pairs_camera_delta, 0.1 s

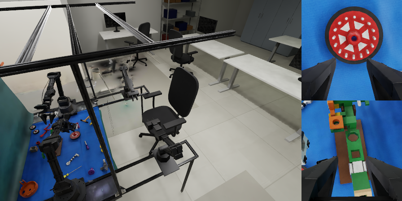R -873 192 1261, 14 98 -14, -98 12 -15, 33. L -724 282 1348, -5 59 80, 98 -11 15, 36. Camera 1182, 0 -77 -63

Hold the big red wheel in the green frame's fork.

R: position x=+0 y=+0 z=+0 rotation rx=+0.0 ry=+0.1 rz=+0.0 grip=+1 | L: position x=+1 y=-2 z=+4 rotation rx=+0.6 ry=+0.3 rz=+0.5 grip=-1
